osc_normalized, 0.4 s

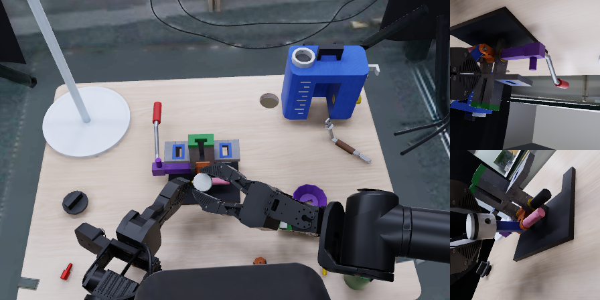R 443 19 120, 58 73 -37, -80 40 -46, 38. L 449 62 103, 82 -51 -25, 27 -2 96, 0. Camera 19 0 906, 54 -3 -84, -5 -100 0

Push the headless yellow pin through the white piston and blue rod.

[-0.001, 0.002, 0.003, 0.000, 0.000, 0.000, 1.00, -0.002, -0.063, -0.002, 0.000, 0.000, 0.000, 1.00]
